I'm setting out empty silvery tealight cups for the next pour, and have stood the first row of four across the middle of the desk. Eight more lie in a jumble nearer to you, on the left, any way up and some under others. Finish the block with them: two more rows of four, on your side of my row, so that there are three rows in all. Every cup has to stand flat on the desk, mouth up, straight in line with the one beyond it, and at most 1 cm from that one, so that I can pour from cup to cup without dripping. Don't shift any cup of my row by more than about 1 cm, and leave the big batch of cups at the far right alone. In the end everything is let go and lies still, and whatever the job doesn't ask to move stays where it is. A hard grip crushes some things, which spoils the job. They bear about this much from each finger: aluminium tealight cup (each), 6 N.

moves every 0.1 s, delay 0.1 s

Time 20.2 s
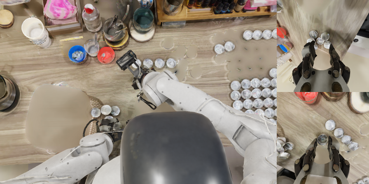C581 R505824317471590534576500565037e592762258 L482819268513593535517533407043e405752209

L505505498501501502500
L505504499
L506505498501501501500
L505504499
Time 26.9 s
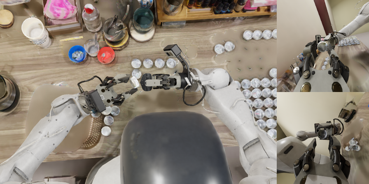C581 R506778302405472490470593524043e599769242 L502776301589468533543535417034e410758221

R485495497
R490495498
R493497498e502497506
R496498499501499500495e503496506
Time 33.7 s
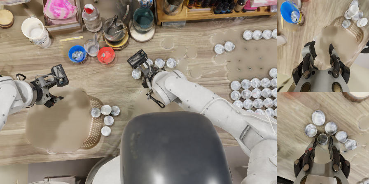C581 R514832320474590535578498563043e597761257 L434811299541589520544500410042e385720219

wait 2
R501495498 L507501494499497500500
R503491497 L513502487499494501500
R505486495497500503500 L521503478498493501500
R507483495495499506500 L525504473498492502500
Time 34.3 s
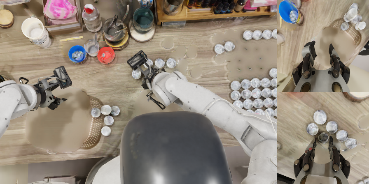C581 R514829317472590533578501563043e599760257 L439812295538590522551500414042e385718218

R506486498497500505500 L520504478498495501500
R508486496496500506500 L520504477498496500500
R508482492493499509500 L522504477499492501500
R510483496495500508500 L523504476498494501500
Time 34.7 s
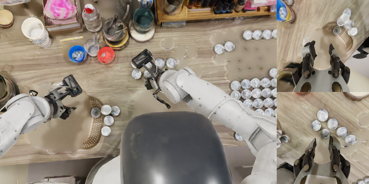C581 R516822315462589525575515564043e605759255 L447813287533591525561500421042e385717216

R510483496495500508500 L523504476498495501500
R509481493493499510500 L525504477499493501500
R510483496494499508500 L525504477498494500500
R511483496494499508500 L525505477498494500500
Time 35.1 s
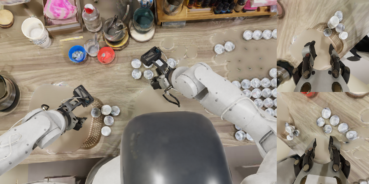C581 R519815313450585517572530563043e611757252 L456815278529592526568499427042e385720214

R510481493493499509500e512499488 L526506476499492501500
R511484496495500507500e510500489 L525505477498494500500
R509486495495500507500 L523505480498495499500
R508486495495499507500 L519506485499494500500
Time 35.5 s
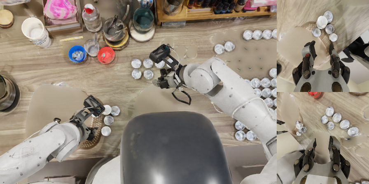C581 R522808309440580508566544561043e615757249 L464817270524593527575500434042e388728212

R508488497496499506500 L519506485499495500500
R507491498497500505500 L516504488500497500500
R506494498497500503500 L512503490499498499500
R505495498498500503500 L509505494499497500500
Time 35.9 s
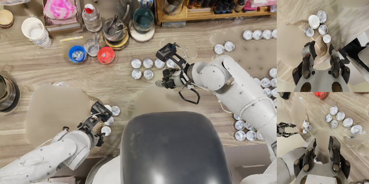C581 R523804308434575504562551559043e617756247 L470819265522594528579500438042e391734210

R504495499498500503500 L506505498500497500500
R504496499498500503500 L506506498500498500500
R504496499498500502500 L504506500500497500500
R504496499498500502500 L505506498
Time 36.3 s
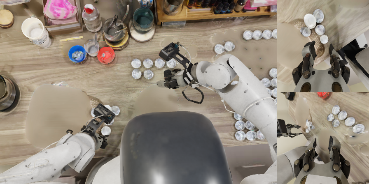C581 R524802307431572501559556558043e618755246 L472821264521594528581499442042e393738209

R504496499498500503500 L504505499500498501500
R504498500 L503504499
R503500500 L503502501
L500501502
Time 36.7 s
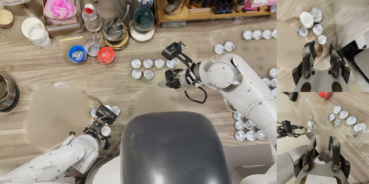C581 R525801307429570500558559557043e619755246 L474823263520594528582500443042e395740208

hold
hold
L500500502
hold
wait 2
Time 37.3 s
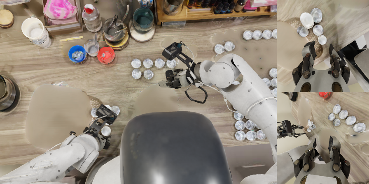C581 R525801307429570500558559557043e619755246 L474823263519594528582500443042e395741208

hold
L501507503
L502515505
L503517505
L503515505
L503512504
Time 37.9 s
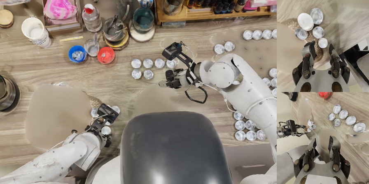C581 R525801307429570500558559557043e619755246 L474829265519594528583500444042e397744209

L503509502
L502505501
L501503501
L501501501500500500495
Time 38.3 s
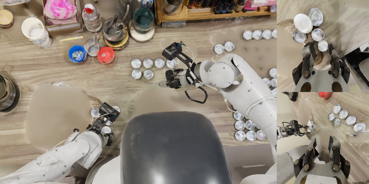C581 R525801307429570500558559557043e619755246 L475832266519594528583500444042e399746209

L501500500500500500495
L500500499500500500491
L500500499499500500494
hold
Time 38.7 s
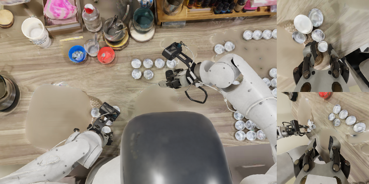C581 R525801307429570500558559557043e619755246 L475832266519594528583500444034e399746209

hold
hold
hold
R499498500498499502500 L500495500
R498496500496499504500 L500491500
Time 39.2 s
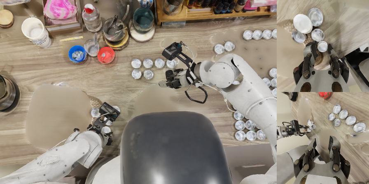C581 R525801306428569498557560556043e619755246 L475831266519594527583499444034e399746209

R496493502494500506500 L501484503505500496500
R494491502493499507500 L502480505508501494500
R493490503494499508500 L504478505511502492500
R493490503494499508500 L507475509513502489500
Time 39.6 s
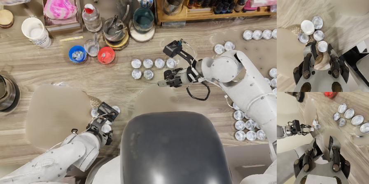C581 R523797306422561491550571550043e617756248 L477823269528588538582499442034e395740207

R494490501493499507500 L507476509513502489500
R493490502493499507500 L508476511514502489500
R493490502494499508500e497497509 L509477510514502489500
R493490502493500508500e498496509 L509478511513502489500
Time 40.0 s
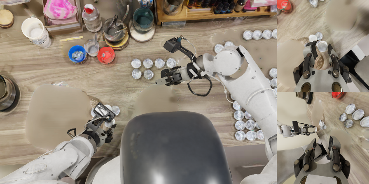C581 R520792306415551483540581543043e614757250 L481812275543572554580498440034e391733205

R495492502493500507500 L510479512513503489500
R494491501493499507500 L508480513514502490500
R492490501493499508500 L508481513514502490500
R492489502494499508500 L510481513514502489500
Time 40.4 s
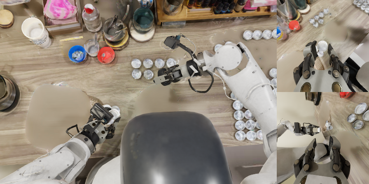C581 R518789306411541478532588535043e613756252 L485804280554554564577498437034e391731203

R493490501494499508500e497496509 L510480515514502489500
R492490501493499508500e498494510 L510481515514502489500
R494493501493499506500 L510480517514502489500
R493492500493499507500 L511480517514501489500
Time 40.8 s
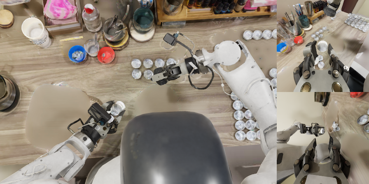C581 R515784306407526473520595525043e610756255 L491794286565527572574499433034e394736202

R492491499493499508500 L511479518515501489500e515523496
R492491500493499508500e495498507 L512480517514502489500
R492492499493499508500e496497508 L510480519514502489500
R493495499494499506500 L510481517514501489500
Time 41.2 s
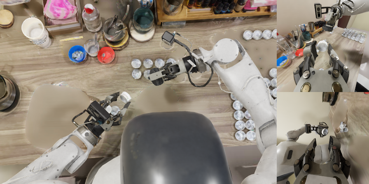C581 R512780305406513469509598516043e608756257 L495786292569504573573501431034e398744201

R495497499497499504500 L507489511509500493500
R495497499497499503500 L507492509506501495500
R495497498496500504500 L507491509507502495500
R495497498497500504500e501496505 L506491509507501495500
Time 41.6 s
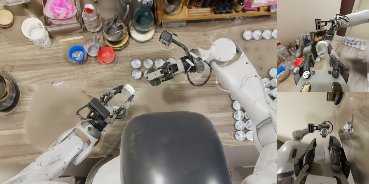C581 R510778304405505468502600509043e606756258 L499780298569485570572503430034e404751204

R496498498497500503500e502493506 L505493507506500496500
L504495505504501497500
R499501500499500501500 L504497504504501497500
R498500500498500502500 L503497505505500496500
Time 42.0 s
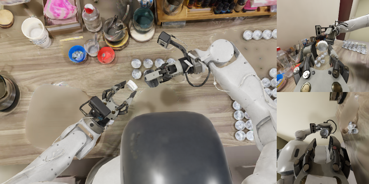C581 R509777304405500468498600506043e606755259 L500777300569476568571504430034e408755206

R497500499498499502500 L504497504504501496500
R497501498498499503500e499496505 L504497505504501497500
R497500499e501495505 L504497504504500497500
R499503500 L503499502
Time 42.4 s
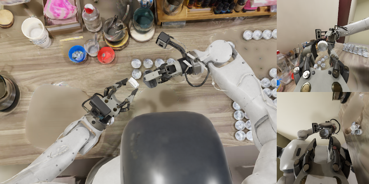C581 R508777303406496466495600503043e605755260 L502776302568468566571505430034e411757208

hold
hold
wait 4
R493501498
R487501496
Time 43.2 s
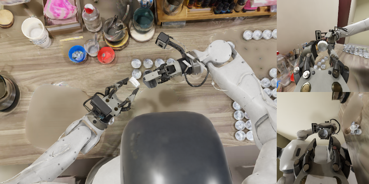C581 R507777303406496467495600503043e605755261 L502776302568468566571505430034e412758208

R484500494
R485499493
R489499495
R493499496
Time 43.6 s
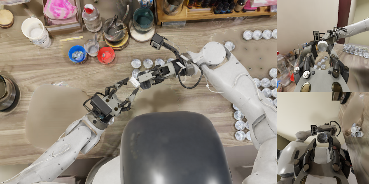C581 R502777302406496467495600503043e604755261 L502776302568468566571505430034e412758208

R496500497499499500495e501496504
R498500497499499500495e502496504
R500501499500500500494
hold
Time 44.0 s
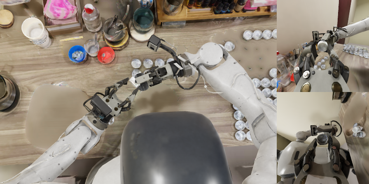C581 R501777301406496467495600502038e603754262 L502776302568468566571505430034e412758208

hold
hold
hold
L500500500500500500509
L500500500500500500509
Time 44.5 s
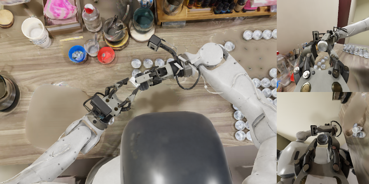C581 R501777301406496467494600502037e604754262 L502776302568468566571505430035e412758208

L500500500500500500506
hold
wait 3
R503500503 L497500498
R505500505 L495500495
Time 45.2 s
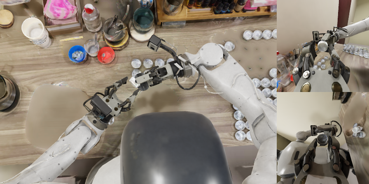C581 R502777301406495467494600502037e604754262 L502776302568468566571505430042e410757208

R508503508503500496500 L492502492498502505500
R510505510506500493500 L489504491495503509500
R513510511509501489500 L486507491494503513500
R514514509511502487500e517483505 L486511489493504515500
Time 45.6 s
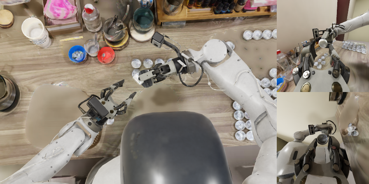C581 R505780305406507468504599510037e606751263 L498778298573479565568509427042e404751207

R514515507511501487500e518483504 L486512490492505516500
R514517506511501486500 L487513491492505516500
R513517506511501486500 L487513492492505516500
R512517504512501486500 L487515492492505516500
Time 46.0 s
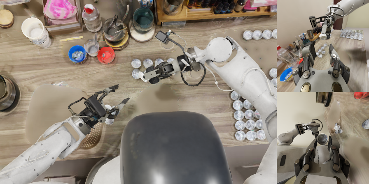C581 R511787308409530473523594526037e612746264 L493784295579505561560514421042e395740208

R511518505512501487500 L487515492492504516500
R511518504511501487500 L488515492492504516500
R511518504510501486500 L489514493492505516500
R511517503511501487500 L488514495493505516500
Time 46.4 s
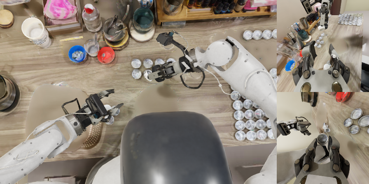C581 R515796310417552482542581540037e616742263 L488791291579531553550517415042e389730210

R510518503511501487500 L488513496493505516500
R511519502511501487500 L488514495493505516500
R510518502511501487500 L489514496493505515500
R510519502511501487500 L489514496493505515500
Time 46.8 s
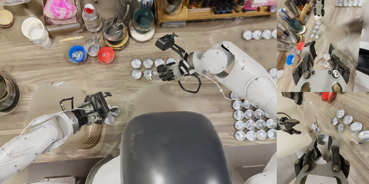C581 R520804312428569494557564552037e619740262 L483798288572555542540517410042e387725213

R509519502511501487500e502502497 L489514497493504516500
R509519502511501486500e500503497 L490515497493504516500
R507518501510501487500 L492514497493505515500
R506519501510501488500 L492514497493505515500
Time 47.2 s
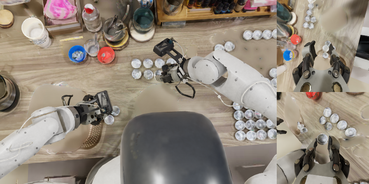C581 R524812314444582509569541559037e620740262 L478805286559575530529514406042e388727217

R506519501511501487500 L492515498493504515500
R505518500510500488500 L493515499493504514500
R500511498506499493500 L497508500496503508500
R500509500504500494500 L499507501497502506500
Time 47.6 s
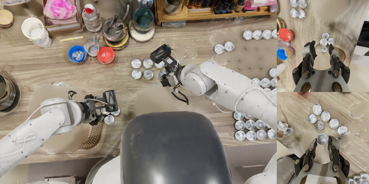C581 R527819315457588521575522563037e618741262 L475811285546587519522510403042e391734221

R502509502505501493500 L497510499496502508500
R501510501505500494500 L498508500497502507500
R500508500504500495500 L498506500497501506500
R500506500503500496500 L498505499498501504500e507510503
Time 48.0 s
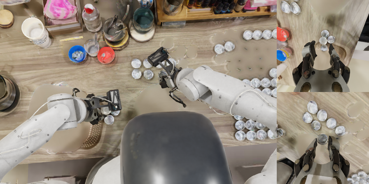C581 R528822316465590528577510563037e616742264 L473814284537592514518507402042e394738224

R499505500503500496500 L500505500498502504500
R499506501504500495500 L500507500497501506500
R498507501504500495500 L501507501497501507500
R498505500503500496500 L501505500497501505500
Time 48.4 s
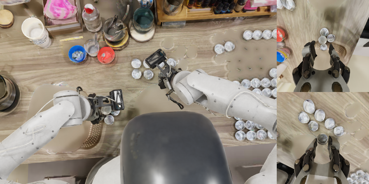C581 R528825317471590533578502563037e615743265 L473817284529595509516505401042e397742226

R499503500 L501502500
hold
hold
hold
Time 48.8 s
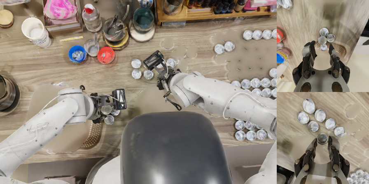C581 R528825317472590534578500563037e613743265 L474817284528596508515504401042e398744227

R499506503 L502507501501502498500
R498512505 L505514502502504496500
R496514504 L506517500502503496500
R496513503 L506516499502502496500
R496510502 L504513498
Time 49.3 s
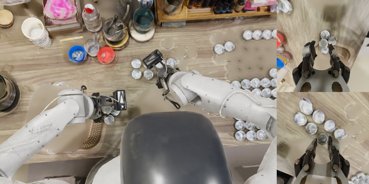C581 R527830319473590534578500563037e611745266 L476823286534593511511508401042e399745227

R497508502 L503511498
R498506501 L503506499
R499504500 L502504499
R499502499500500500506 L501502500500501500495
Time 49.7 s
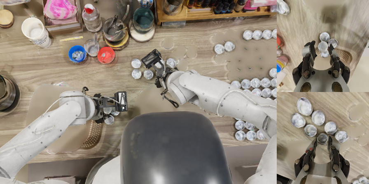C581 R526832320473590534578500563037e609746266 L477825285535593511511507401042e400747226

R499501499500499500506 L501501499500501500495
L501500500500500500492
L500500500500500500494
hold
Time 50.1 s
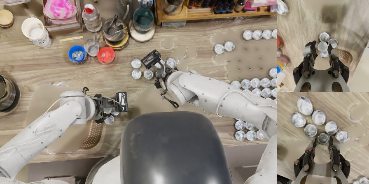C581 R526832320473590534578500563042e609746266 L477826285534593510510507401035e400747226

hold
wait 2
R501497499 L501497500
R501494498 L502494500
R502489496503501502500 L504490501496498497500
